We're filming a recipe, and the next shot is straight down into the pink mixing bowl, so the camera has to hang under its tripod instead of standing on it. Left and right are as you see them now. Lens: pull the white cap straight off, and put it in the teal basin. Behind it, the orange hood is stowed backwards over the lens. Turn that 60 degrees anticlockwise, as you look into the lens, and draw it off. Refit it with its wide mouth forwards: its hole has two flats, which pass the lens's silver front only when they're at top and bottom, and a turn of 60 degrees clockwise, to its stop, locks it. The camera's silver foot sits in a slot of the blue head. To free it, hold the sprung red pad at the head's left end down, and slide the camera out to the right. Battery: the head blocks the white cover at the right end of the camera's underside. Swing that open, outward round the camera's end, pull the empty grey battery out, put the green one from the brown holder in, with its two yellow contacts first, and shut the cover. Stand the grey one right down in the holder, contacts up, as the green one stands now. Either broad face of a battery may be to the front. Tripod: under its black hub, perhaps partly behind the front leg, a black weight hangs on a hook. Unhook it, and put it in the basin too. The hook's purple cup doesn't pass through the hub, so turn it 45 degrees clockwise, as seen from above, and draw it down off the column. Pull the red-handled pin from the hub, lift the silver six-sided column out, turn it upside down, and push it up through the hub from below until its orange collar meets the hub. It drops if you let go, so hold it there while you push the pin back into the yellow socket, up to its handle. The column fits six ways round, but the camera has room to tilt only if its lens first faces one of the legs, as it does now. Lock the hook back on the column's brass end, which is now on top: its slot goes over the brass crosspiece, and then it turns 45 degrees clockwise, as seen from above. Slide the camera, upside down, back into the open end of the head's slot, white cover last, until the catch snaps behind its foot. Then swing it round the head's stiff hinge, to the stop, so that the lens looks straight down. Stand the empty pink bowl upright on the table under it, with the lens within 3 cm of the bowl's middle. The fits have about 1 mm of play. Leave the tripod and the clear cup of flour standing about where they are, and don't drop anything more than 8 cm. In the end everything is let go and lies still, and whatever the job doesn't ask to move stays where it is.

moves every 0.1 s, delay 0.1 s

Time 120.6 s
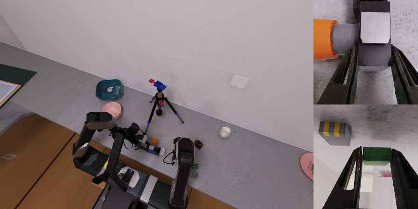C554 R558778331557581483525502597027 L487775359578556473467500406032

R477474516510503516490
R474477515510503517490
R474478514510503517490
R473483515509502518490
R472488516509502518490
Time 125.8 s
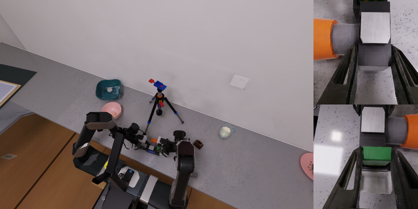C554 R502767355431568524533500594027 L487775359578556473467500406032

R500505500
R500506500
R501505499
R501504499
R501503500
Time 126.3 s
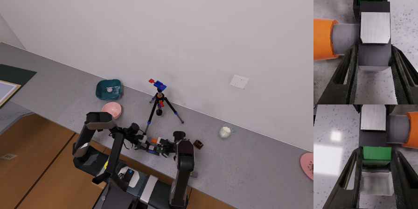C554 R502769355431568524533500594027 L487775359578556473467500406032

R500502500
hold
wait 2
R501504499
R502507500
R501507500
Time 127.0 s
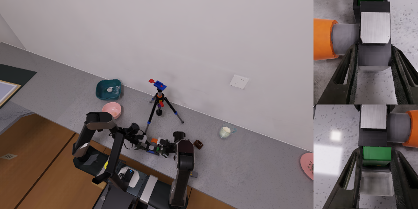C554 R502770355431568524533500594027 L487775359578556473467500406032

R501507500
R500507500
R500507500
R500507500
R500508499
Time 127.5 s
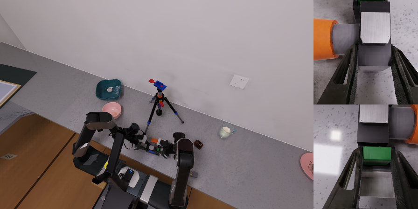C554 R502773355431569524533500594027 L487775359578556473467500406032

R500506499
R500504499
R500503499
R500502499
R500502499
R500502499
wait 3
R500501500500500500514
R500501500500500500512
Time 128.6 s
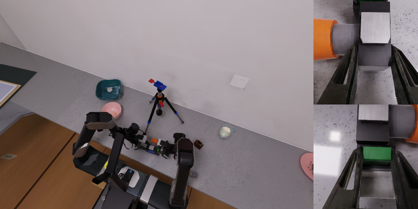C554 R502774356431568524533500594028 L487775359578556473467500406032

R500502499500500500509
R500501498
R500501498
hold
R506492497500500503500
R512484496501499505500
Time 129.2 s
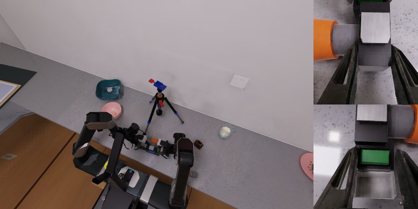C554 R502774355430567524532500595038 L487775359578556473467500406032

R521483499503501508485
R526486499504502510484
R529496499505503511491
R529504500505503511500
R521514501503503511500
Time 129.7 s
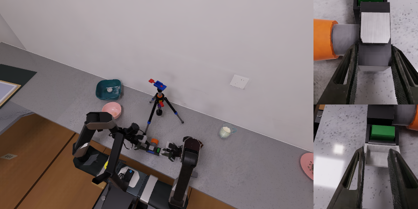C554 R511771350420555524529501596023 L487775359578556472467500406032

R514521503503504511500
R502519505502502508500
R494515505500502505500
R491503506501500501500
R491495506502499498500
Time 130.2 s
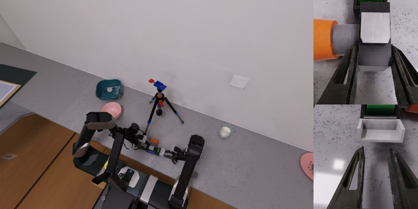C554 R513779350415544527532504595023 L487775359578556472467500406032

R496486507503500496500
R500481506503500495500
R499479506503500494500
R497478508503500493500
R494478510504499493500
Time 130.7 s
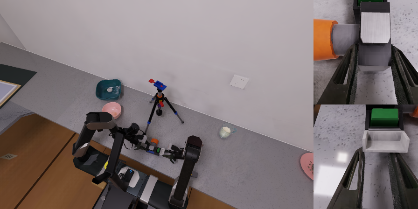C554 R511776350418552525532506594023 L487775359578556472467500406032

R492479510505499494500
R489483511504499494500
R487485510503499494500
R485488511504499494500
R484490511504499494500
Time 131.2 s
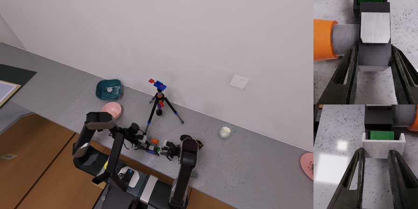C554 R506771352426563523533505594023 L487775359578556472467500406032

R485492510503498494500
R486493508503498495500
R490493507503499498500
R492496506503499499500
R494498507502500498500
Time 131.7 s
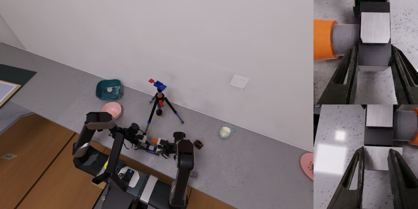C554 R501770354430569521532503595022 L487775359578556472467500406032

R495498507
R497499505502500499500
R499501504
R500502504501500499500
R500503503
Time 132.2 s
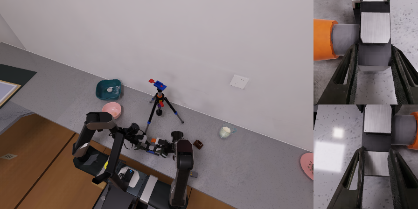C554 R500771355432570521532502595022 L487775359578556472467500406032

R501504504501500498500
R501504503
R501504503
R501504502
R501504502
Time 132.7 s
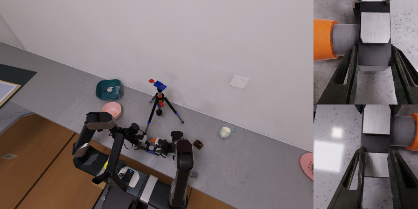C554 R500771355432570522531501595022 L487775359578556473467500406032

R501504502
R502504502
R502504502
R502503502
R502503502
R502504502
R502504502
R502503502
R502503502
R506494501
R511484500
R516483496498502494518
R518484497499503491518
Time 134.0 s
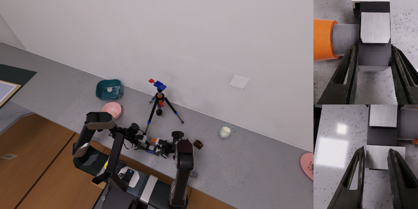C554 R502770352435574517531505595026 L487775359578556472467500406032

R516490494498502487510
R516497491496502484500
R515500489495501484500
R516502488495501484500
R518505487495501483500 L500500500500500500520
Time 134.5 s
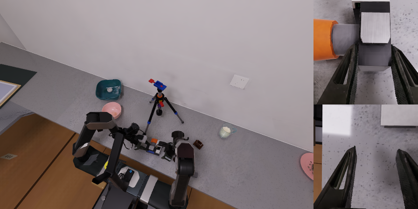C554 R511771345458591508536508593040 L487775359578556472467500406032

R519506485495500483500 L500501500499500500520
R519505485496500483500 L500500500499500499517
R520504485496499483500 L502495498
R520503486496498483500 L502494498
R521503487496499483500 L502495499
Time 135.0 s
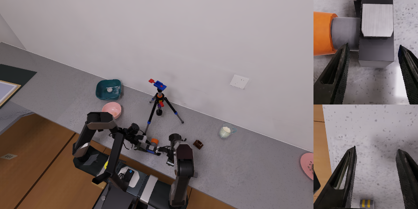C554 R524776334494600494537508592040 L486777360577558473468499405051

R521502487496498483500 L494491502
R522500488497497482500 L486485505
R522499489497497482500 L478479512500499498512
R521498489497497483500 L474478516499498497512
R520499492498496484500 L480480525497495493507
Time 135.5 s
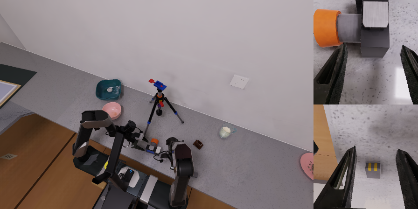C554 R535776327526595485535505594040 L480771362578555472467499406059

R519501494499496485500 L487482532495493490500
R511502498500497490500 L493489526497494493500
R509502499500498492500 L498492527497495494500
R512502500501497490500 L503491532497495492500
R513503499500497490500 L504491539498494491500
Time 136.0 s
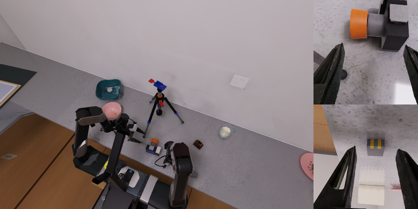C554 R544777322549585483529502596040 L476764374587543475474497404063

R511506498500498493500 L504494539498495492500
R511510499501499496500 L505494539498495492500
R513511499501499497500 L505494540498495493500
R508507500 L503496525500497496500
R504505501 L503496526500498496500
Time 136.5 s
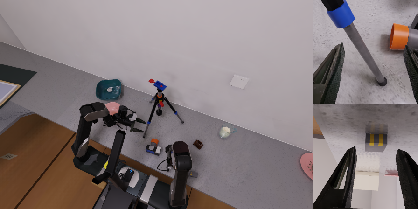C554 R550780320560578483525502597040 L479761392593530480481496402063

R503504503503501501500 L504495532500498494500
R503505503503502501500 L503496541500496493500
R502503503503502501500 L505497540500497494500
R500501504 L509497539500498495500
R499500505 L510497539500498495500
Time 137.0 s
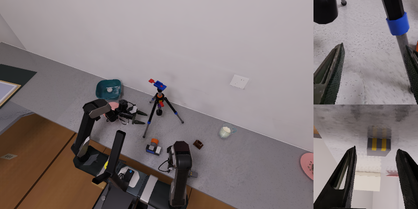C554 R552782319560578483525502597040 L481758407596521483483497401063

R499500505 L513499534501498495500
R499500505 L515501529501498496500
R499500505 L514501522
R500500504 L509500514
R500500503 L510501507500499499500
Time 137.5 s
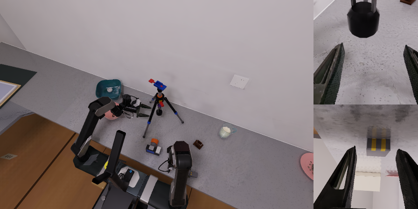C554 R552782320560578483525501597040 L488757421598515486486499401063

L512502502
L512504499
L512502497
L511501498
L510501498
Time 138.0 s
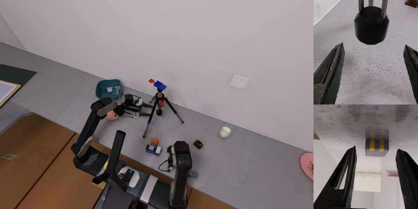C554 R552782320560578484526501597040 L492757422598514487487499401063

L507502498
L507502498
L508502498
L507502498
L504502498
